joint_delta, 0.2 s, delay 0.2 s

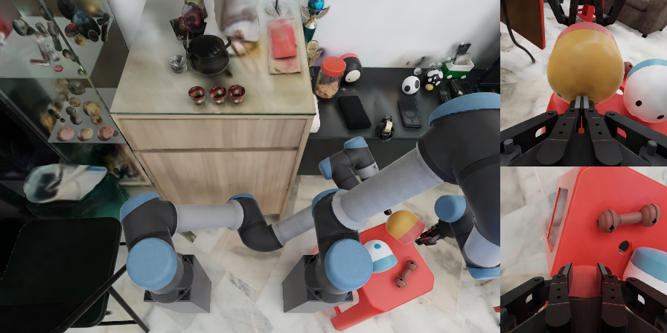R joints -268 -70 130 -137 -92 54, 140 -624 110, -4 23 -97, -61 76 21, 30. L joints -247 41 -63 -83 -149 58, 255 -529 92, -73 -47 -50, -63 75 21, 1. Camera -152 18 1104, 51 -2 -86, 0 -100 2

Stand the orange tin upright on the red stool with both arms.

R491501518486506506499 L492499505524489535499
